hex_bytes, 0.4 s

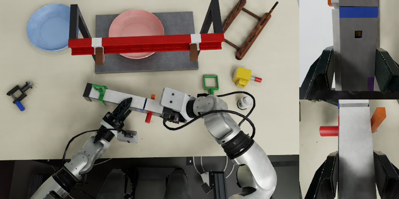R 43 734 185, -66 73 16, 25 1 97, 38. L -58 743 208, 60 0 80, 3 100 -2, 41. Camera 830, 0 96 28, 100 0 0

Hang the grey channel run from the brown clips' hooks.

8028047FB7FE7FA809FFF7F78068007F87F37F8FFF
